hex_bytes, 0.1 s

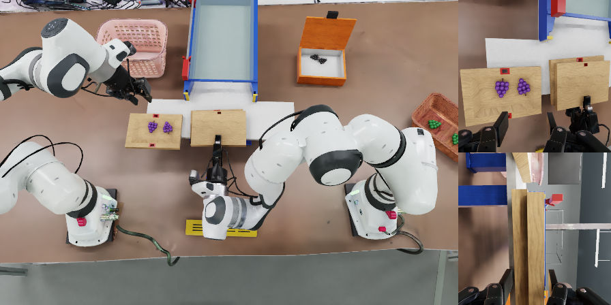R -53 1121 502, 3 -1 100, 0 -100 -1, 47. L -292 931 563, 34 94 -1, 94 -34 -3, 51. Camera 1267, -1 93 38, 100 1 0

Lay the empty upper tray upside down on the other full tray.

8008008008008008007988008008008008008006B1
